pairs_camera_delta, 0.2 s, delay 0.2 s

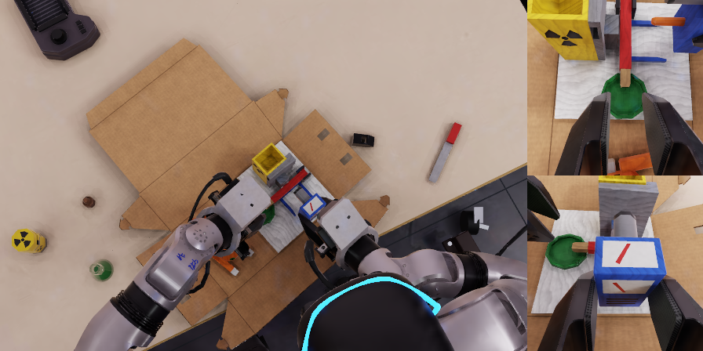R 74 53 871, -57 -52 64, 75 -65 13, 34. L -13 54 876, 49 -23 84, 66 73 -18, 24. Camera 918, 0 -22 -98

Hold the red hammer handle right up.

R: position x=+0 y=+2 z=+4 rotation rx=-0.3 ry=-0.1 rz=+0.1 grip=-34 | L: position x=+0 y=+0 z=+0 grip=+1
